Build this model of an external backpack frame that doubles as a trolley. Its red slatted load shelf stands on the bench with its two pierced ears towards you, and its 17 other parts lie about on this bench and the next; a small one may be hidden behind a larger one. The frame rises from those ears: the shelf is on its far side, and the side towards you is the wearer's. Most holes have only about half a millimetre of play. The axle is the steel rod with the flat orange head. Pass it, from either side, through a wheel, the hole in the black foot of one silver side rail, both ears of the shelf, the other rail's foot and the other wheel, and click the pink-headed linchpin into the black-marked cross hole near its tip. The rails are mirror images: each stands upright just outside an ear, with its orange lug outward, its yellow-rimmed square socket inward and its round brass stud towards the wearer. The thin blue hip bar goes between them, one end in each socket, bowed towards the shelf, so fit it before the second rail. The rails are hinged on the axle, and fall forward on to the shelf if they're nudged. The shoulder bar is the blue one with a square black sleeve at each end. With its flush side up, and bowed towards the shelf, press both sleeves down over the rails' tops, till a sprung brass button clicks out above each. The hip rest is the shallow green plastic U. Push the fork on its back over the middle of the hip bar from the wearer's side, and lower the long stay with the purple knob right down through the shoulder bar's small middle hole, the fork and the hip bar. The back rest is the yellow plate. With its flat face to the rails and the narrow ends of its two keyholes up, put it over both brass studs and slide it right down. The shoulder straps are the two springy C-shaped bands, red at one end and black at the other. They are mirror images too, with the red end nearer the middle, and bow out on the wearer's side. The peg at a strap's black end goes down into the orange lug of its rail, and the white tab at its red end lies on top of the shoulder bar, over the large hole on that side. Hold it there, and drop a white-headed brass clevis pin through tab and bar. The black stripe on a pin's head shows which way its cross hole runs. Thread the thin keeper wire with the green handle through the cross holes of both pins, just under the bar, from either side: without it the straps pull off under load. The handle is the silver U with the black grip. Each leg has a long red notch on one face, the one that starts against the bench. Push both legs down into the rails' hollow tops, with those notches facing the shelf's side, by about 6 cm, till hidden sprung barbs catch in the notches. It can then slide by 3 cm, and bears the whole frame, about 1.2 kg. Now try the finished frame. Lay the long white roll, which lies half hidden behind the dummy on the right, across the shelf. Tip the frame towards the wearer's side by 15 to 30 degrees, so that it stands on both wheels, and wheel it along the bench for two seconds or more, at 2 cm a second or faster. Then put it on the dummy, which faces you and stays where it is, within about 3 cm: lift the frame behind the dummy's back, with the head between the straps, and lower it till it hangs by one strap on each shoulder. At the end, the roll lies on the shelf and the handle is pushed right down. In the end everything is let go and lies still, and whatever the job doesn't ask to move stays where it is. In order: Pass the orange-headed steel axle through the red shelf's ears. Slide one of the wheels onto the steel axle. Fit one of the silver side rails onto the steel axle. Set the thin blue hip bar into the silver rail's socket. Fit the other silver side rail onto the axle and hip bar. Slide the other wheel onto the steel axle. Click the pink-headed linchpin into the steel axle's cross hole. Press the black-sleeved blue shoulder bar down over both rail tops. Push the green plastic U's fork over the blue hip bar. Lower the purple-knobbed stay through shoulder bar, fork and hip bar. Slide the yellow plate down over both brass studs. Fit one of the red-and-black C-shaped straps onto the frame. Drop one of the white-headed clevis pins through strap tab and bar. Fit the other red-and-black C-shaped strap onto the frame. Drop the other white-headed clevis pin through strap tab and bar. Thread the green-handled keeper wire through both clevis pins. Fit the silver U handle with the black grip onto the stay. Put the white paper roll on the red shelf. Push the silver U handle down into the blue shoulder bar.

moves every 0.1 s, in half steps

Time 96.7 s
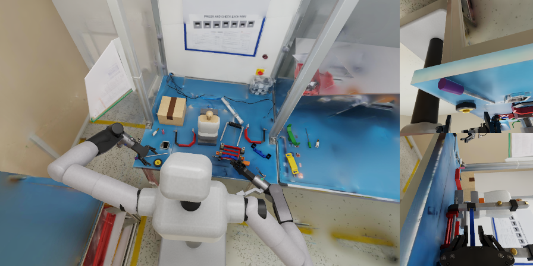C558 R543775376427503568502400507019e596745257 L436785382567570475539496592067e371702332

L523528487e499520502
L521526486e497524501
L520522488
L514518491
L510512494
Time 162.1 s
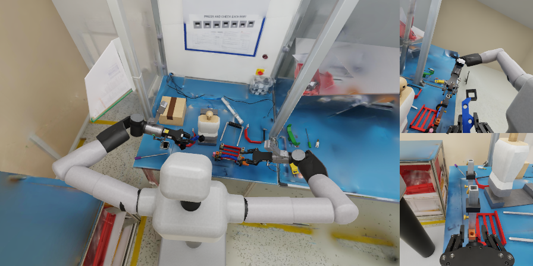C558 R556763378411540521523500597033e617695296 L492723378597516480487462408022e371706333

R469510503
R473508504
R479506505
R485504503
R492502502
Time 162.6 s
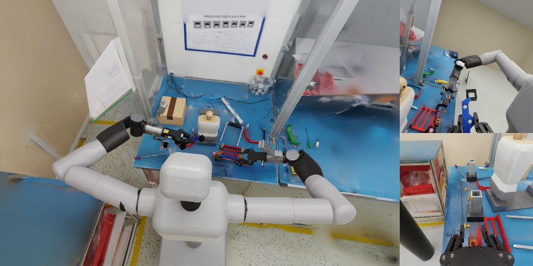C558 R550766379411540521522500597033e618699297 L492723378597516480487462408022e371706333

R496502500
R497500501500500500467
R500500500500500500467
R500500500500500500480
R500500500500498500488
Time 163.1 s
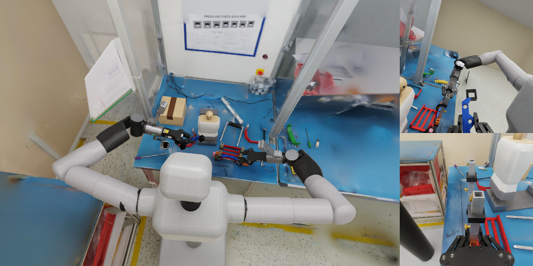C558 R550766379411540521522500597014e618699297 L492723378597516480487462408022e371706333

R500500500500498500487
R501500498500500500487
hold
hold
hold
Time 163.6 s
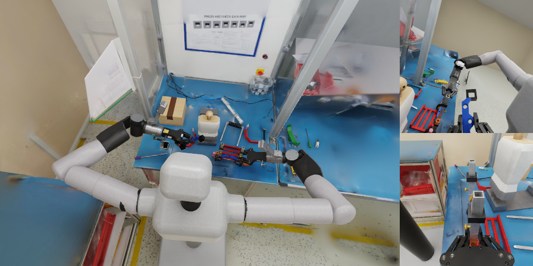C558 R550766379411540521522500597014e618699297 L492723378597516480487462408022e371705334

hold
L512502502504502505490
L525504504507504508490
L551502507513510514490
L568504509518512521490
L595506510526516528490
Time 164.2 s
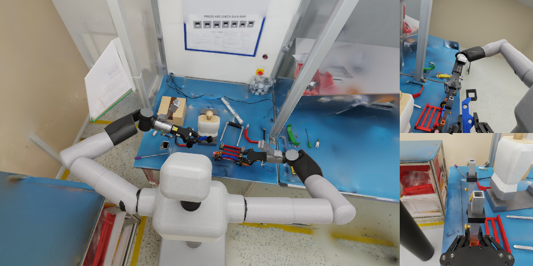C558 R550766379411540521522500597014e618699297 L501725380593527477486468406022e376702343

L610508512530516532490
L621510508534516534490
L623510508537516533490
L618508505533514531490
L610508503530510528490
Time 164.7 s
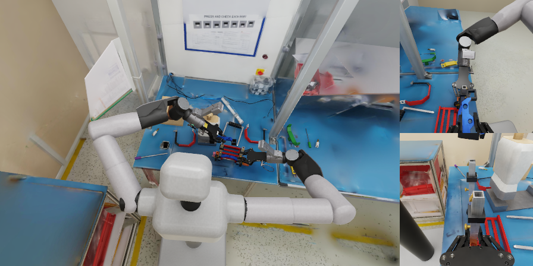C558 R550766379411540521522500597014e618699297 L532729383576562480481492402022e405686365

L586506501525508520490
L567506498521506516490
L536516501511502508490
L513528498
L502530501e499524511
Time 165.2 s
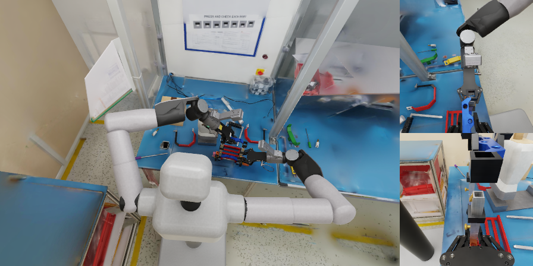C558 R550766379411540521522500597014e618699297 L543733384569571486478502402022e419681369

L499528497e499524511
L501512498
hold
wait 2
L501502498
L501504498504498500490
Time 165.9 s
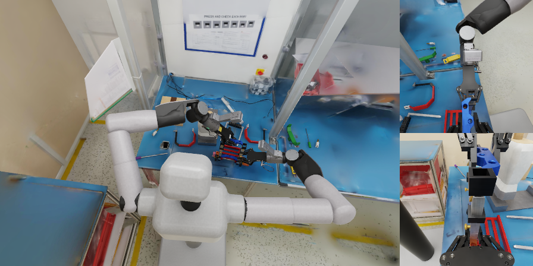C558 R550766379411540521522500597014e618699297 L543736384569571486479502402022e419684370

L500504500
hold
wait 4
L498506499
L500512500
L500516500
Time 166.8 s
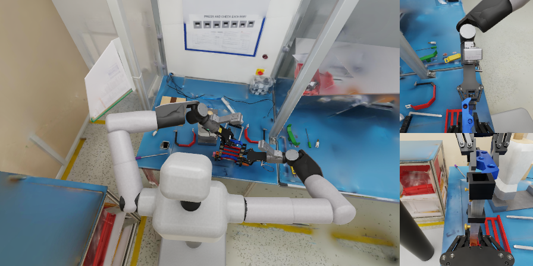C558 R550766379411540521522500597014e618699297 L543738384569571488479503402022e419684370

L500518500
L501512498
L501506498
hold
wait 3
L500508500
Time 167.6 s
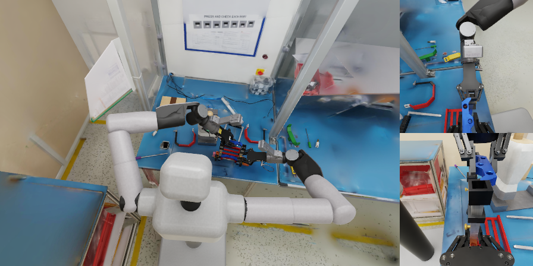C558 R550766379411540521522500597014e618699297 L543740383569571488479503402022e419685371

L500514500
L500518500
L500522500
L498524499
L498522499
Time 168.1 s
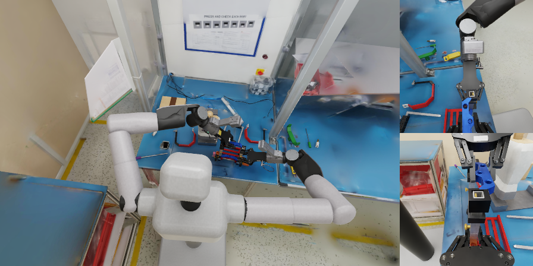C558 R550766379411540520522500597014e618699297 L543743383569571488479504402022e419687371

L500520500
L500520500
L500514500
L500508500
L498508499
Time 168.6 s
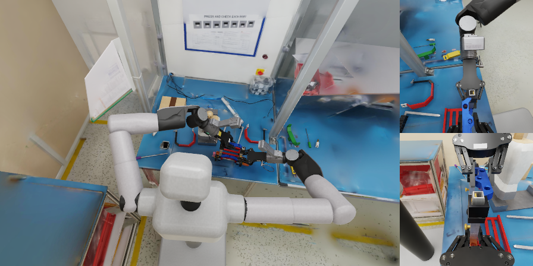C558 R550766379411540520522500597014e618699297 L543745384569571488479503402022e419688372

L498508499
L498506499
L500506500
L500508500
L498508499
L498508499
L498506499
L498506499
L500508500
L500508500
L498506499
L498506499
L500506500497500496490
L500506500498500492490
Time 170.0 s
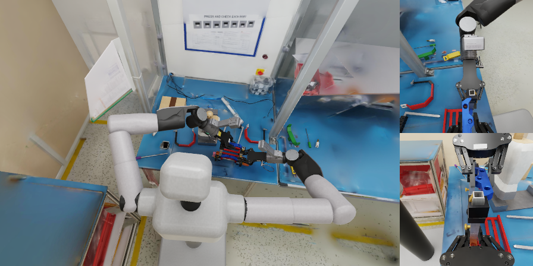C558 R550766379411540520522500597014e618699297 L543745384571569487479503402022e418688372

L498508499498500495490
L498508499
L498508499500500504490
L498508499501500510490
L498508499503500515490
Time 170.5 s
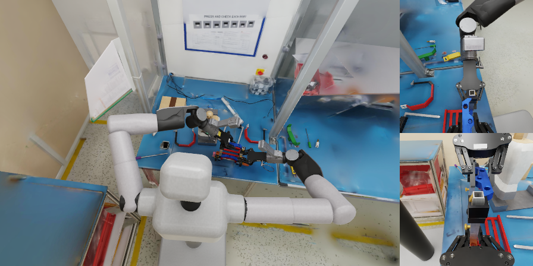C558 R550766379411540520522500597014e618699297 L543745384570570487479503402022e418689372

L498508499503500515490
L498508499501500510490
L498508499
L498506499499500497490
L498506499498500492490
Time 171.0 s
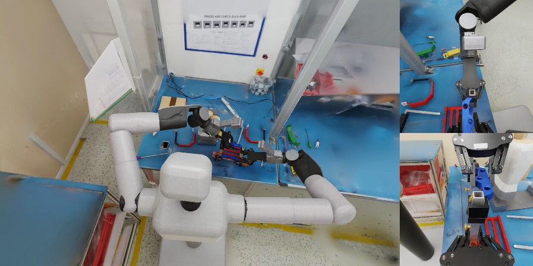C558 R550766379411540520522500597014e618699297 L543745384568572488479503402022e420687372

L498508499498500495490
L498508499
L498506499
L498506499
L498506499
L498506499
L498506499
L498506499
L498506499
L498506499
L498506499
L498506499
L498506499
L500504500
L500502500
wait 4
R500500500500500500514
R500500500500500500510
